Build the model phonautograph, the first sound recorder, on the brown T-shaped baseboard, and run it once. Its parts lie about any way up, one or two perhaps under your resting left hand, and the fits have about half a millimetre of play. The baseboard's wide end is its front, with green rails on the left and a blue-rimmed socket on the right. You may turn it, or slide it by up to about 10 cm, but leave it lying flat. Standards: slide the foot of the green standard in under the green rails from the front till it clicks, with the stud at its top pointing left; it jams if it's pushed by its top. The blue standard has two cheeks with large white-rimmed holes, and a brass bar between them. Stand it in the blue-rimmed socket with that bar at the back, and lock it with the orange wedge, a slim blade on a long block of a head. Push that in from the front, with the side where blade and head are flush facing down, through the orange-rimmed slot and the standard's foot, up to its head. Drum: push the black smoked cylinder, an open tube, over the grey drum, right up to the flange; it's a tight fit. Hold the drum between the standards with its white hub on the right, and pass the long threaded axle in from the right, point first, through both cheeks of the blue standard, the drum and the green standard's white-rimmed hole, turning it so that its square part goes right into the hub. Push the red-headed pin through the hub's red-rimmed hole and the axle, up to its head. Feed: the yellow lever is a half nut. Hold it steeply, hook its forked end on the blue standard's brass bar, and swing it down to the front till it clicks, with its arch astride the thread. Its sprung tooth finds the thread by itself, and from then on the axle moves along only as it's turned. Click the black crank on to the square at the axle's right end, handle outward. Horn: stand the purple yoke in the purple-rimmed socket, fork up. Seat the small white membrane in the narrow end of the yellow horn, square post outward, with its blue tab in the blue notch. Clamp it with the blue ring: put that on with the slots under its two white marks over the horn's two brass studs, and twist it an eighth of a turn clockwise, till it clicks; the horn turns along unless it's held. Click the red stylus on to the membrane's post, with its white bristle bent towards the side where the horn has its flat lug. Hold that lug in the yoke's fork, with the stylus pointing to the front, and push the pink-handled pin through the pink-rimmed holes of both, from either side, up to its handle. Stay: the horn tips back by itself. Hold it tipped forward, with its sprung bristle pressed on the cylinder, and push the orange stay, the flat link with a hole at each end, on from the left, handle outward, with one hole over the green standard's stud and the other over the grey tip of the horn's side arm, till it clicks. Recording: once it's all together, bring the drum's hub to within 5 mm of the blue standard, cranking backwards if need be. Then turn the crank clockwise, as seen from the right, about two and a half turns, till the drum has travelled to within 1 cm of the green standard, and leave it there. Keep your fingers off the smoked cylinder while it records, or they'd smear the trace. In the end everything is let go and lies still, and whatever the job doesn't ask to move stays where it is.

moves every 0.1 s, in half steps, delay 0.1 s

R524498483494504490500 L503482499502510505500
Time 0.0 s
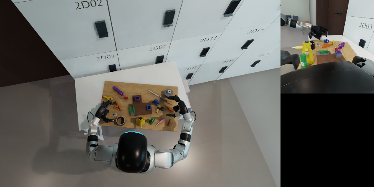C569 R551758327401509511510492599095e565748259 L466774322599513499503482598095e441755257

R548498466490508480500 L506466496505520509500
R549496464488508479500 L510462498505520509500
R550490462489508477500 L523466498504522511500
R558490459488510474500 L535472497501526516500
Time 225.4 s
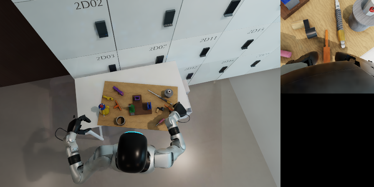C569 R564785330462586533562498579030e562748267 L432760297582556515485496599032e432738231

L498510490496500503505
L497504492496502503505
L497504492496502503505
L497504492497502501505
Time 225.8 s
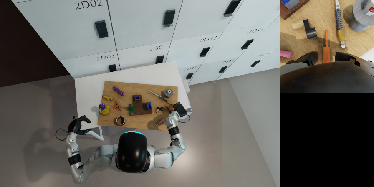C569 R564785330462586533562498579030e562748267 L432761297581556515485496599032e432738230

L499502493496502503505
L499502493497500501505
L500502496497500501505
L501500498500500500505
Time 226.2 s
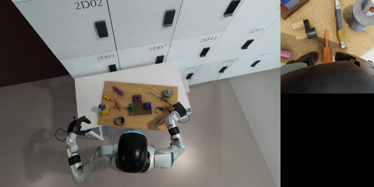C569 R564785330462586533562498579030e562748267 L431761296581557514485497599032e432738230

L500500500500500500505
L500500500500500500505
R496510505 L500500500500500500505
R494518508 L500500500500500500505
R494522508 L500500500500500500505
R498514508499498497500 L500500500500500500505
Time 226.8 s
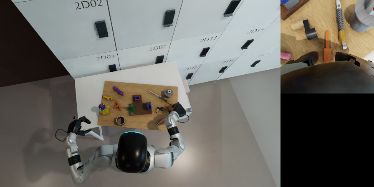C569 R563788331461586532562498578030e561749268 L431761296581557514485497599032e432738230

R496510507 L500500500500500500505
R496510507 L500500500500500500505
R496512507 L500500500500500500505
R496512509500498500500 L500500500500500500505
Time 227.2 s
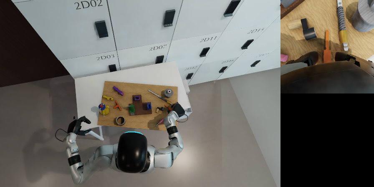C569 R562790331461587532562499579030e559749269 L431761296581557514485497599032e432738230

R496512509 L500500500500500500505
R496508507 L500500500500500500505
R497504505 L500500500500500500505
R497504501 L500500500500500500505
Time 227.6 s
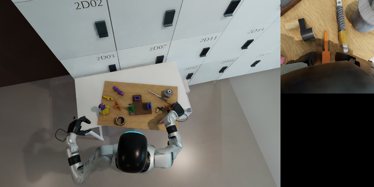C569 R562791333462587532562498579031e559749270 L431761296581557514485497599032e432738230

R496506500 L500500500500500500505
R496504500 L500500500500500500505
R496504500 L500500500500500500505
R496504500 L500500500500500500505
R496504500 L500500500500500500505
R496504500500498500471 L500500500500500500505
R496506500500498500471 L500500500500500500505
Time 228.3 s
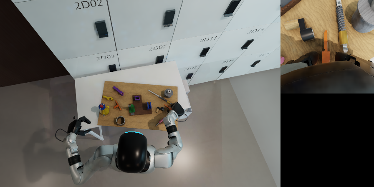C569 R562791333462587532562498579029e558749270 L431761296581557514485497599032e432738230

R496504500500498500475 L500500500500500500505
R496504500500498500480 L500500500500500500505
R496506500500498500484 L500500500500500500505
R498504499500498500487 L500500500500500500505
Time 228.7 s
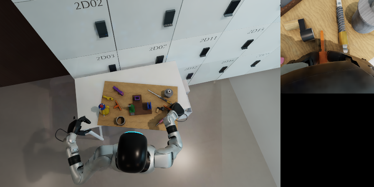C569 R562791333462587532561498579016e558749270 L431761296581557514485497599032e432738230

R499504497499498502487 L500500500500500500505
R499504497497500501487 L500500500500500500505
R499504497 L500500500500500500505
R500504496 L500500500500500500505
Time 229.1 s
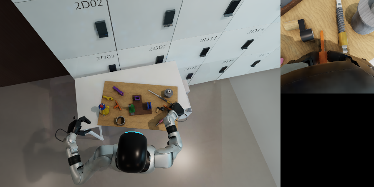C569 R562791333462586532561497580016e558749270 L431761296581557514485497599032e432738230

R499504497 L500500500500500500505
R499504497 L500500500500500500505
R499504497 L500500500500500500505
R499504497 L500500500500500500505
R500504496 L500500500500500500505
R500504496 L500500500500500500505
R502482496 L500500500500500500505
R504462495 L500500500500500500505
R507434508508494493490 L500500500500500500505
R512420521519490485490 L500500500500500500505
